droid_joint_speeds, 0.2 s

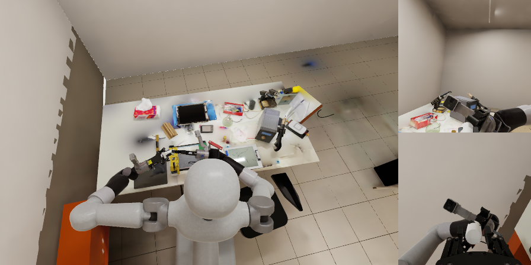R joints 37 18 -60 -84 106 29 28, 356 191 256, -1 96 28, 34 27 -90, 36. L joints -22 88 64 -103 -93 -45 -57, 345 222 262, 43 -88 22, -90 -41 11, 16. Camera -80 33 1331, 46 1 -89, 0 -100 -1

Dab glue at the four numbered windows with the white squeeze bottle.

[-0.04, -0.03, 0.06, 0.03, -0.06, 0.04, 0.03, 0.67, 0.00, 0.00, 0.00, 0.00, 0.00, 0.00, 0.00, 0.87]
